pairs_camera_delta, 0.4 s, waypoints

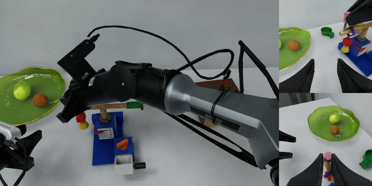R -163 10 528, -69 14 70, 46 -66 59, 12. L -245 90 517, 38 -37 85, 92 26 -29, 37. Camera 540, -3 -69 -72

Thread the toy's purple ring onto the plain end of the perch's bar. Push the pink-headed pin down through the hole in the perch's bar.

R: position x=-2 y=+5 z=+2 rotation rx=-1.0 ry=+0.0 rz=+0.3 grip=-6 | L: rotation rx=+0.0 ry=+0.0 rz=+0.0 grip=+1
